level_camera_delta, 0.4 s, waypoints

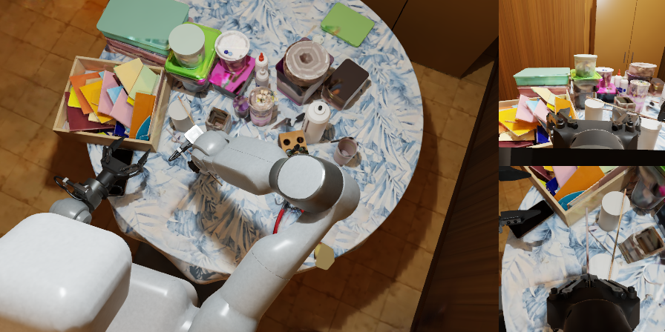R -156 1240 406, -24 95 22, 71 2 70, 4. L -337 1193 446, 46 27 85, 88 -2 -47, 89. Camera 1391, 0 95 30, 100 0 0

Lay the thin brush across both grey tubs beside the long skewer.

R468504573501526500496
